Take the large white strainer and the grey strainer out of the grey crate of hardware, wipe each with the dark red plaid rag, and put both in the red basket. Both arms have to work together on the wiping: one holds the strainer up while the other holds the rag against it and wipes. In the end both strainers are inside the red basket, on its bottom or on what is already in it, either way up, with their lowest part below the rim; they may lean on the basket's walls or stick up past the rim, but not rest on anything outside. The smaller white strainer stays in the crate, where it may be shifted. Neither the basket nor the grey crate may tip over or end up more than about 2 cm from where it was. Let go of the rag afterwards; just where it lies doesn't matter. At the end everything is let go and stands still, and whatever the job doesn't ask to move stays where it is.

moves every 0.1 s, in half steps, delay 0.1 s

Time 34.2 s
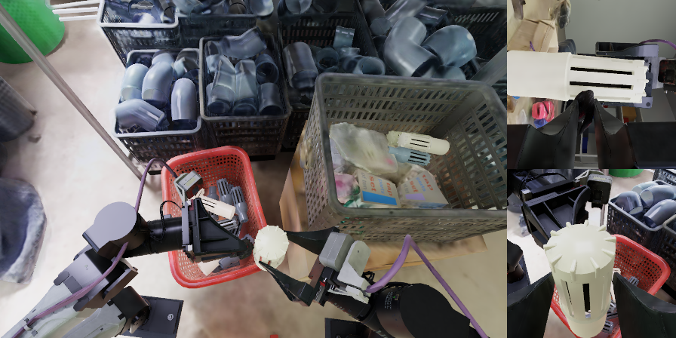C563 R512606271414502551551499586057 L501611273598504518503400503015

L450496467502508498490
R503504504 L471488456496512501490
R503502504 L488478461500512498490
R503504506 L494474477503508495490
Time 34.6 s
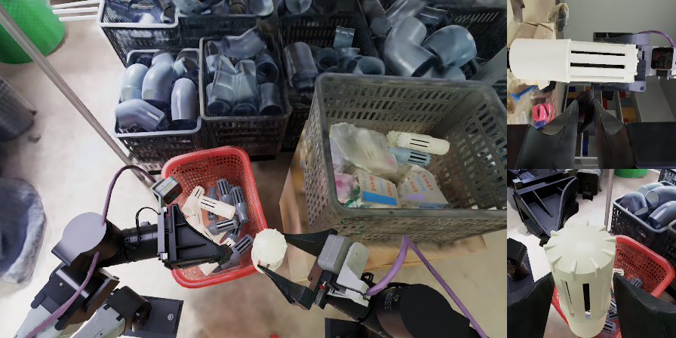C563 R511606270413502549549499587057 L493611270598503519502400503015

R503504506 L498474484503506495490
R503504506 L498474486503506495490
R503504506 L498474488503506495490
R503504506 L498474488503506495490
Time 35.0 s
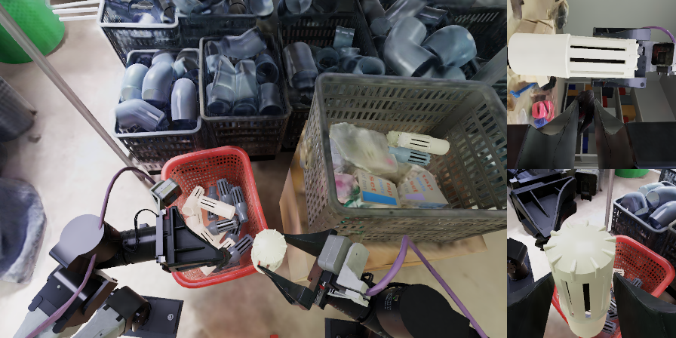C563 R511606270413502549549499587057 L492611269598503518502400502015

R503504506 L498474488503504495490
R503504508 L498474490503504495490
R503504506 L498474490503504495490
R503504506 L498474490503504495490
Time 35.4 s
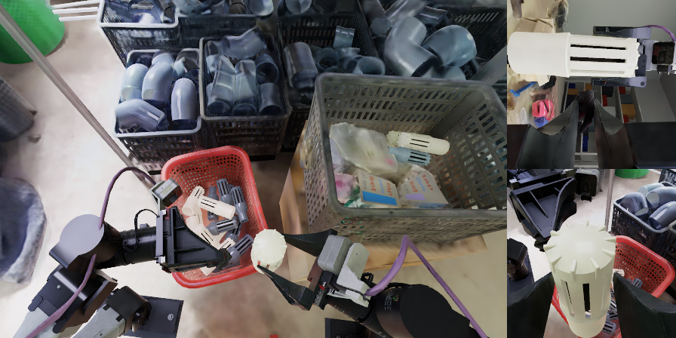C563 R511606270413502549549499587057 L492611268598503517502400502015

R505504507 L498474490503504495490
R505504505 L498474490503504495490
R505504505 L498476490
R505504507 L499482494
R505504507 L499490496
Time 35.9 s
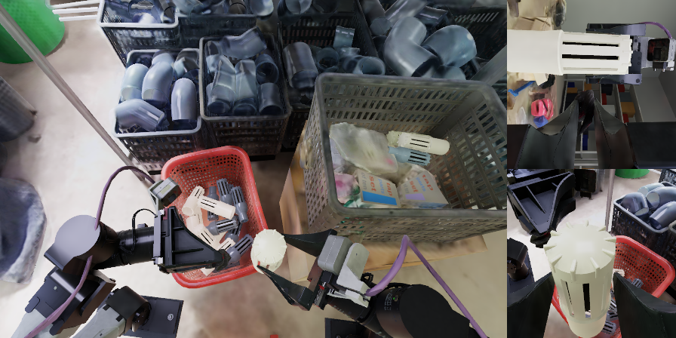C563 R511606270413502549549499587057 L492609268599501516501400502015

R505504507 L500494498
R505504505 L500494498
R505504507 L500494500
R505502505 L500494498
